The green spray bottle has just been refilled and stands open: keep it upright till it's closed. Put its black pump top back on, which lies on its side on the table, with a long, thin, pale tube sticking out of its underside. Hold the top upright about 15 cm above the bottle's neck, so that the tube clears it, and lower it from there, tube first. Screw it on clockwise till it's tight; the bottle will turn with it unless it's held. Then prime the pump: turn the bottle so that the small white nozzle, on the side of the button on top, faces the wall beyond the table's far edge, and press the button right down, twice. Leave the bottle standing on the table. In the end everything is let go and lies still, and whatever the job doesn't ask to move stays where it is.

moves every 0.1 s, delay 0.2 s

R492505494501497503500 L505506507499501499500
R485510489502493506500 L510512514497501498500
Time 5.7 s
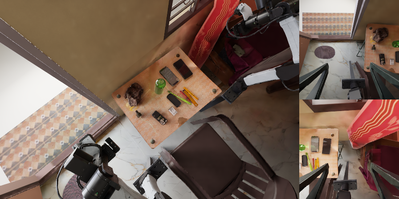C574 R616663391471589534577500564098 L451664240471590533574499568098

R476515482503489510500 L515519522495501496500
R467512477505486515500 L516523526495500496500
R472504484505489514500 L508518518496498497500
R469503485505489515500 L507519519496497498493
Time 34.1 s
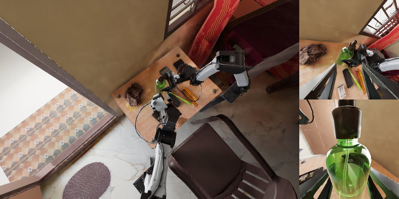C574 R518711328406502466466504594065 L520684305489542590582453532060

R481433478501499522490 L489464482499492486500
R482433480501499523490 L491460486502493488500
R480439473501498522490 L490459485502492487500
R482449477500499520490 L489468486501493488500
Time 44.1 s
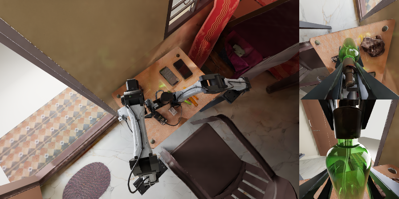C574 R487715285411497454454501589065 L489696287501600500455501589031

L500509500
L500509500
L500509500
L500509500499519500490
L500509500499538500490
L500509500499553501490
L500508500499561501490
L500509500499565501490
L500508500498567501490
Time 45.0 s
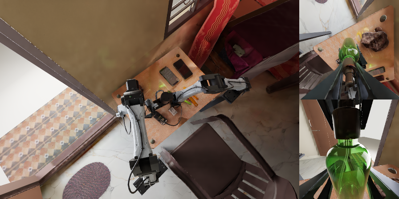C574 R487715285411497454454501589065 L489696287501600500485500599031

L500508499498568501490
L500509499498569501490
L500510499498570501490
L500510499498570501490
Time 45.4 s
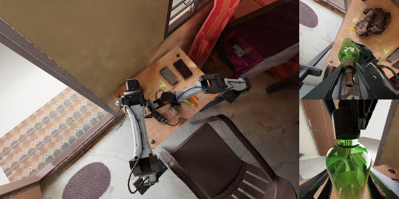C574 R487715285411497454454501589065 L489696287501600501545499590031

L500510498498569501490
L499508499498569501490
L499508499499569502490
L498508499499569502490
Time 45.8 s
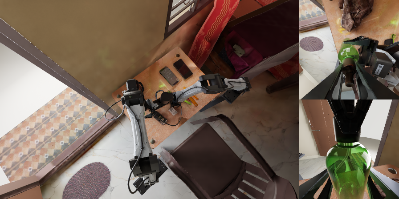C574 R487715285412497453453500588065 L490698288502600501593498537031

L498507499499569502490
L498506498499569502490
L498506497498569502490
L497508497499569503490
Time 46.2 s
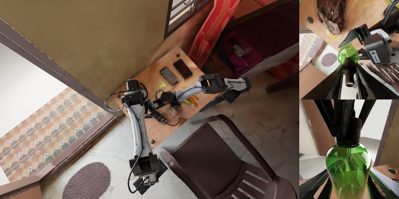C574 R487715285412497453453500588065 L490698288502600501598498481031

L497505498499569503490
L497505498499570502490
L497506498498572502490
L497505499499573502490
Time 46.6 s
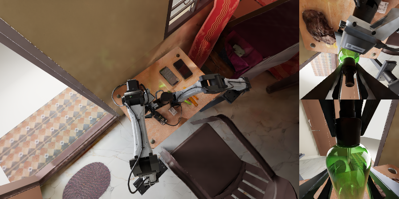C574 R487715285411497454454501589065 L490698288502600501569499428031

R502500499 L500500500500500500490
R503500499500496500490 L500500500500500500490
R503500499500497500490 L500500500500495500490
hold
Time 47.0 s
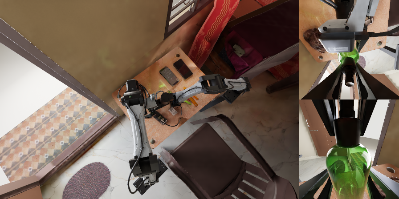C574 R487715285411497454454501589065 L491698288503600501544500410030

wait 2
R500495500500500502490 L499500500500505500490
R500491502499500503490 L499500500500510500490
R499486503499501504490 L499500501500509500490
R498481504499501506490 L499500500500508500490
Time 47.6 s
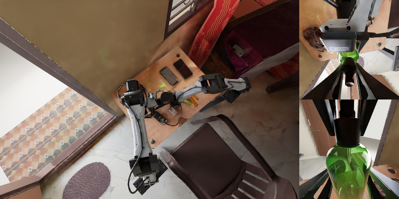C574 R487715285411497454454501589065 L491698288503600501544500410030

R498482504499501506535 L499500500500507500490
R499482504499501506535 L499500500500507500490
R498482504499502506529 L499500501500506500490
R496478507498504507500 L499500501500504500490
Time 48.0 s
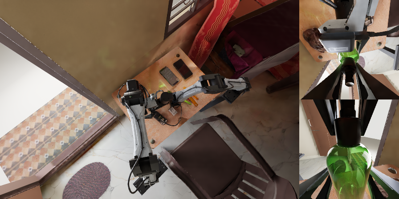C574 R487716285412498453453501588083 L491698288503600501541500409030

R495475508498505508500
R495473508498505508500
R495473509498505509500
R502472512498505509500
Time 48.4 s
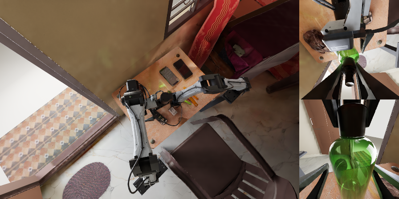C574 R488718284413500451451501587097 L490698288502600501537500407030

R509471515498505509500 L499499501
R517466519498505509500 L499499501500481500490
R519447522498505512500 L500499501500463500490
R509427519497505517500 L500499501500465500490
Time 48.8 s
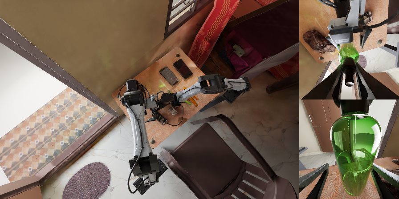C574 R492726284413506451451504587097 L490698288502600500537499407030

R497417515497506521500 L500499500500475500490
R489421514496506521500 L500499500500486500490
R502429520498506517500 L500499499500473499490
R516430526499506513500 L501499499499458499490
